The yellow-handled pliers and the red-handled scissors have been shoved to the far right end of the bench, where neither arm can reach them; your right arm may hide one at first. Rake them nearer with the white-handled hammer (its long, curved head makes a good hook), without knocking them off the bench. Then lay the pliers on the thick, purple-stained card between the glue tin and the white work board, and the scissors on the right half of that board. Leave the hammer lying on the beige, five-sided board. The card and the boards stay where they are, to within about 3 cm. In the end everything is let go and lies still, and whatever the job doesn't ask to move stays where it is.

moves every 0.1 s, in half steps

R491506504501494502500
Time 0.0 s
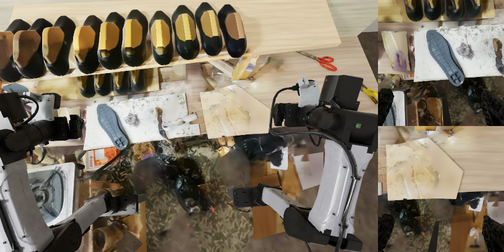C573 R580647308496588546600502505094 L404644297497587549600500505094

R482514505503488505500
R459528511506474510500
R439536518511460513500
R419534521518448518500
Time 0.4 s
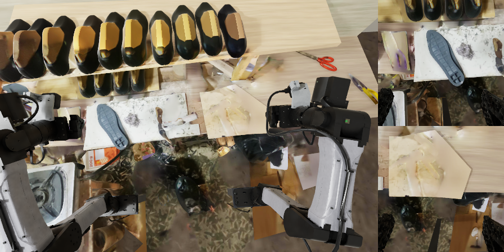C573 R577655309489590542599506514094 L404644297497587549600500505094

R410526524525442522500
R408520526529442523500
R405518527529440523500
R403518527528440525500
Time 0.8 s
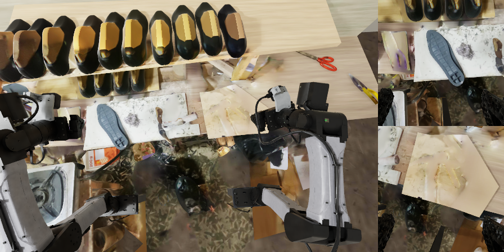C573 R565664311470586542592513538094 L404644297497587549600500505094

R403518527528440525500
R405520527528440527495
R403524527526438526495
R405530527524438525500
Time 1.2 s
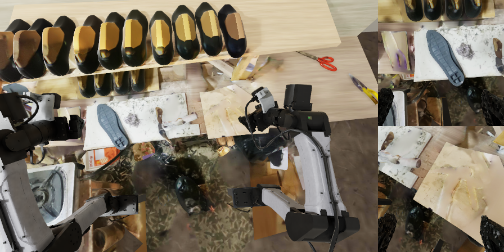C573 R554670315452579539577518561090 L404644297497587549600500505094

R403534527522438527500
R404532523522438527500
R405530521521438529500
R406530517521438529500
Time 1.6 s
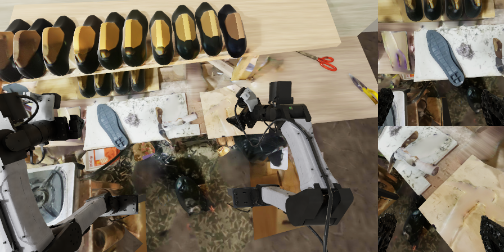C573 R542678319436572527557520580090 L404644297497587549600500505094

R406532515521440529500
R407532511520440531495
R408532509519440530495
R408530509519440530500
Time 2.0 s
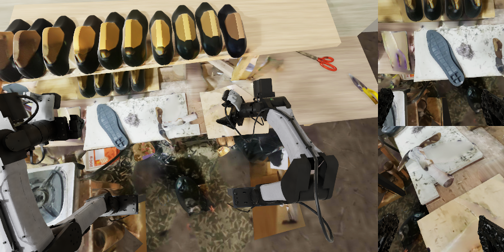C573 R531689321424565511532521592085 L404644297497587549600500505094

R409522514520440531500
R408510518524440534500
R410510516523440536500
R412514510519440535500
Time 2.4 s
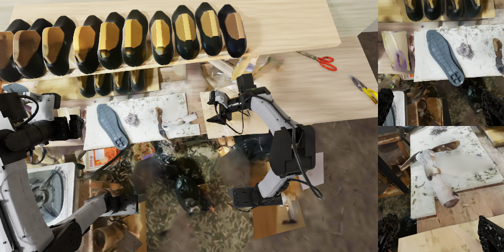C573 R519697327418557495503513599085 L404644297497587549600500505094

R419516500514444533500
R439504487505458526500
R450498480499464525500
R456494479498468522500
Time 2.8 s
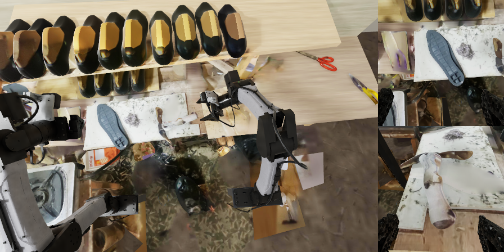C573 R510702329416552482481504598085 L404644297497587549600500505094

R455496483496470522500
R458502478490474520500
R466498474487478517500
R472492475487482515495
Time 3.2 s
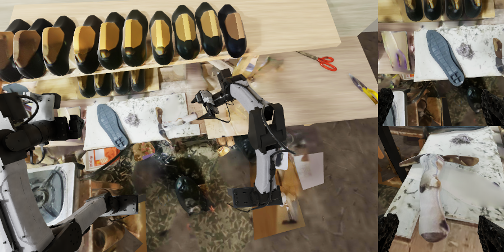C573 R506705331417549474469499595084 L404644297497587549600500505094

R474490476487486515495
R473490478485486515500
R473492478485486515500
R475494478484488514500
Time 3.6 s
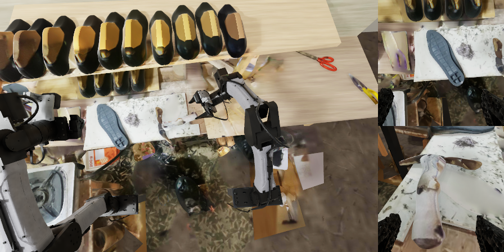C573 R504706331418548470464496593081 L404644297497587549600500505094

R480490476482492512500
R484484475483494510500
R486482477483496510500
R486482477483498510500
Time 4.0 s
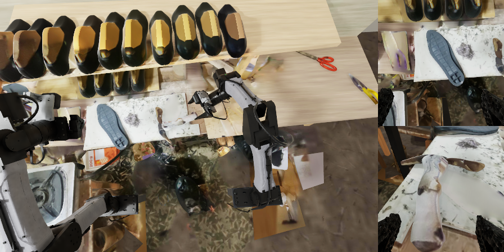C573 R503706331418547467461496592081 L404644297497587549600500505094

R486484477481498509500
R488486478481498509500
R488486478481498509500
R487486480481500509500
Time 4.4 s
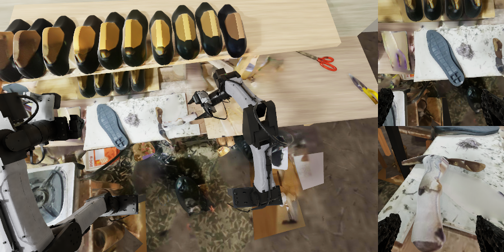C573 R503706331418547467461496592081 L404644297497587549600500505094

R487486480481500509500
R485486479483500510500
R487486480483500510500
R487486480483500510500
R487486480483500510500
R487486480483500510500
R482492476480500513500
R479500471478498512500
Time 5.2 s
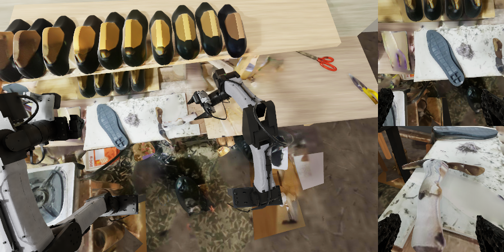C573 R502705330417544466461497592081 L404644297497587549600500505094

R472520465474498518500
R469532462473498522500
R474528466476498518500
R480530474483500516500
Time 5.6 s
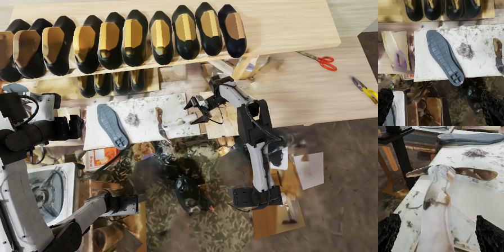C573 R498710325415534461459504591081 L404644297497587549600500505094

R484526483490500514500
R487524488492502512500
R490526491495502511500
R492526492494500507500
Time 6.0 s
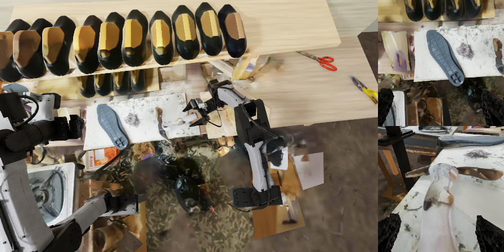C573 R497713324413530460459503591081 L404644297497587549600500505094

R493524494495500505500
R493524494495500505500
R493516496
R493514496
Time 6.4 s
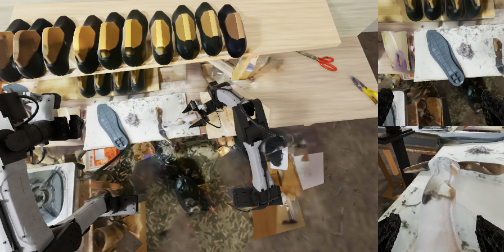C573 R496716324413530460459504591081 L404644297497587549600500505094

R493518496
R495516495
R496512493495500503500
R498508493495502503500
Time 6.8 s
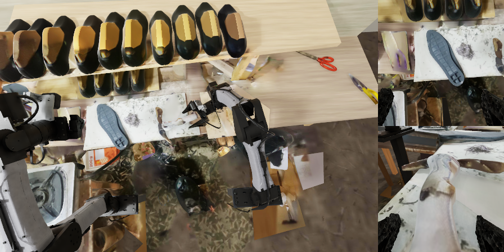C573 R496718324413530460459503591081 L404644297497587549600500505094

R498506493495502503500
R498504493493500502500
R498504493
R498504493
R498504493
R498504493
R498504493
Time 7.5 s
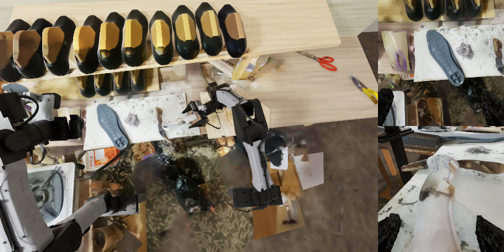C573 R496718324413528460460503591081 L404644297497587549600500505094

R498504493
R498504493
R500504494
R500504494
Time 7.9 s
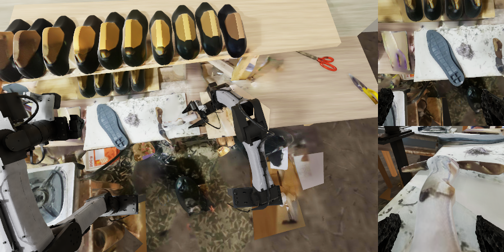C573 R496718324412527460460503591081 L404644297497587549600500505094

R500506494
R499506496497500497460
R499506496497500497460
R499506496499500498460
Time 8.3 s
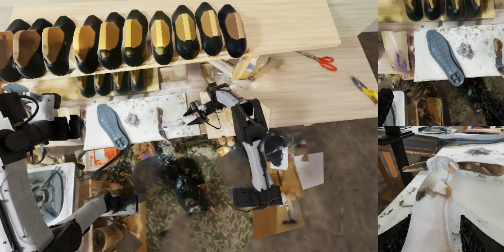C573 R496717323412527460460504591048 L404644297497587549600500505094

R501506496499500498460
R501506496499500498460
R501506496499500498460
R498496499498500499490
R498486501499502502490
R495462505498502508490
R493440509498504514490
R489410509498504516490
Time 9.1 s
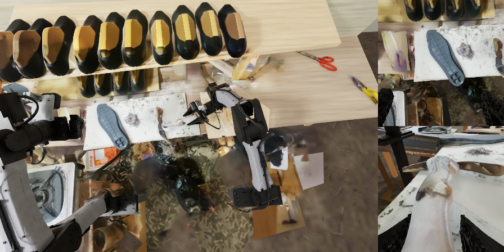C573 R496717323412527460460504591048 L404644297497587549600500505094

R486382513499506518490
R484350512504506522490
R483352516506506523490
R483356516509506526490
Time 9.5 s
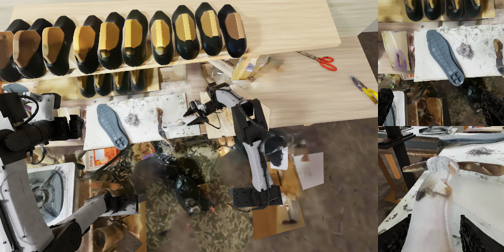C573 R495715322413527459460508591048 L404644297497587549600500505094

R483332516511506526490
R483342516511506526490
R485348517511506526490
R484342514513504529490
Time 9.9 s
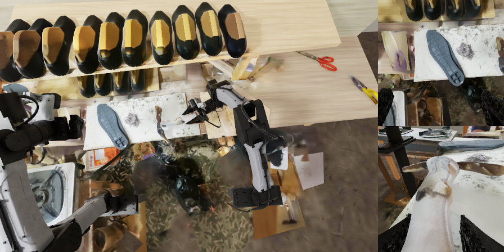C573 R495710323413528459460507591048 L404644297497587549600500505094

R485354515511504526490
R484340512511504526490
R487350511513506529490
R487354511513506529490
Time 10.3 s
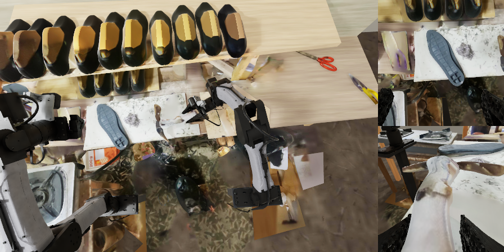C573 R494706323413528459460507591048 L404644297497587549600500505094

R489354509515506529490
R492356508517506530490
R494352507524508532490
R497348503532508534490
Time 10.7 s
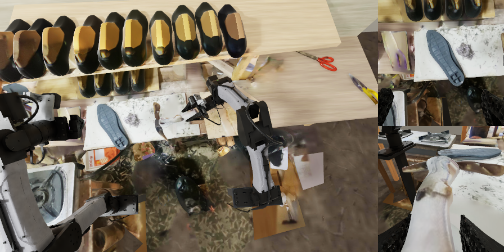C573 R495702323412528461460504592048 L404644297497587549600500505094

R496358505530508533490
R497360510542508535490
R502366509550510537490
R507366506556510537490
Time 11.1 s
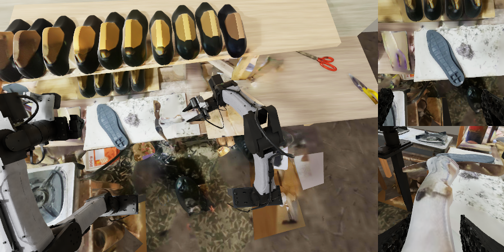C573 R496697321411530467463493593048 L404644297497587549600500505094

R504358514566510537490
R504352522572512539490
R505354520575512538490
R509358521573514535490
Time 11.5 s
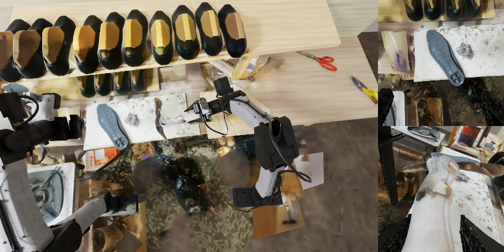C573 R497692319408533479470474592048 L404644297497587549600500505094

R509358526574516533490
R517360528570524530490
R525358530569530528490
R534354533567538527490
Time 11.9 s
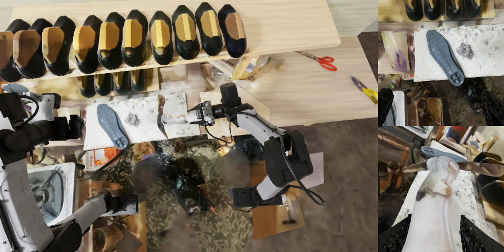C573 R500690318406535496481460590048 L404644297497587549600500505094

R525358538561528528490
R514362539557518526490
R518360540558524525490
R533358532559534525490
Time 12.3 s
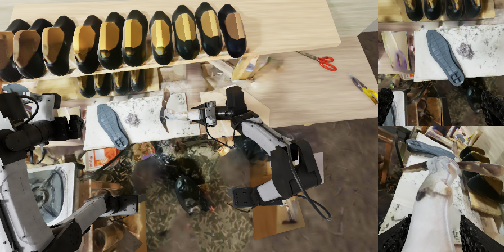C573 R504688320407535511493455589048 L404644297497587549600500505094

R530360527558530525490
R517356534558518525490
R506354539558510525490
R519352536560522523490
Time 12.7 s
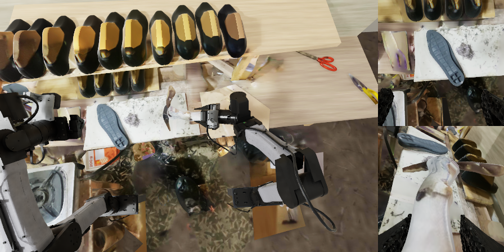C573 R506687320409536520501453588048 L404644297497587549600500505094

R520354533560520523490
R517354530560516523490
R508352531558508525490
R506356531558506525490
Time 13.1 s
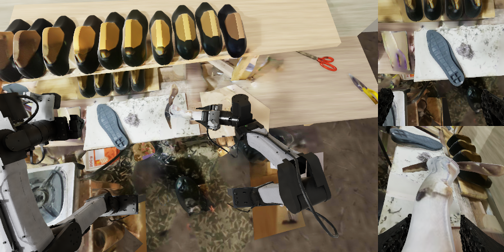C573 R508687320410536526506452588048 L404644297497587549600500505094

R506358529556504524490
R504358528558504523490
R521350529562520524490
R521350529562520524490
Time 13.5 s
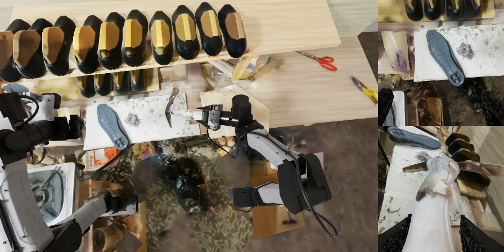C573 R509687320411536529508452587048 L404644297497587549600500505094

R517348528562516524490
R507346533562510524490
R505348533562508524490
R504348528560506523490
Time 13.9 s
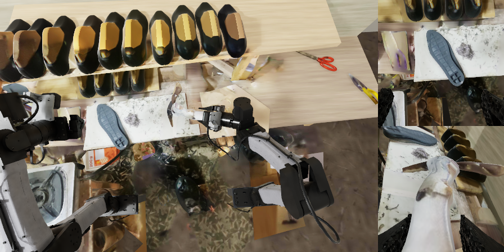C573 R510687321413537532512451586048 L404644297497587549600500505094

R504348528560504523490
R503348526560504523490
R503348526560504523490
R503350526559504525490
R503350526559504525490
R503350526560504523490
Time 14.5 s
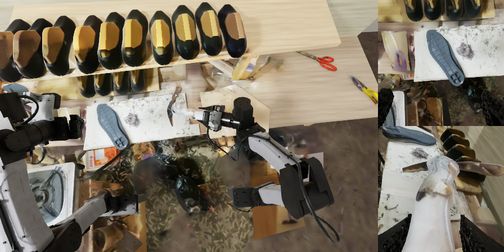C573 R510687321413536533512451586048 L404644297497587549600500506094

R503350526560504523490
R503350526560504523490
R500500500500500500490
hold
R501492504
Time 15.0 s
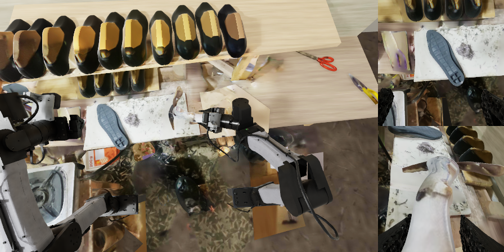C573 R511694318415544529511461591048 L404644297497587549600500506094

R500458516519502507490
R494422527535500514490
R488406534543498518490
R488404534543498518490
R488404534543498518490
R488404534543498518490
R488404534543498518490
R488404534543498518490
R488406534543498518490
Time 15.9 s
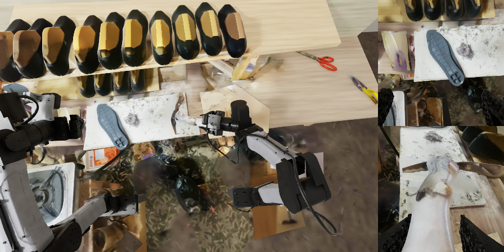C573 R512698317417548527511466594048 L404644297497587549600500506094

R488406534543498518490
R487412532541498518490
R488422528535498514490
R489428526534498514490
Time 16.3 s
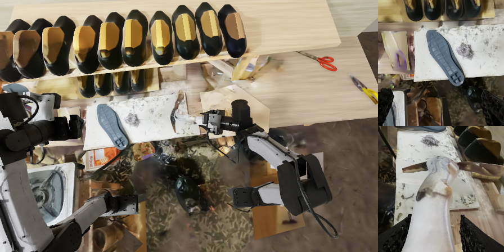C573 R512696318416546529511463592048 L404644297497587549600500506094

R489428526534498514490
R490428526534498514490
R490428526534498514490
R490428526534498514490
R489428526534498514490
R490428526534498514490
R489432526532498513490
R489440524530498513490
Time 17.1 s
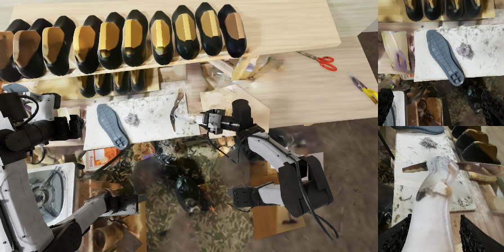C573 R512694318416545530511461591048 L404644297497587549600500506094

R489442524528498512490
R491442524528498512490
R491444524528498512490
R489444524528498512490
R494438527532502511490
R500432531534508512490
R514418539543522510490
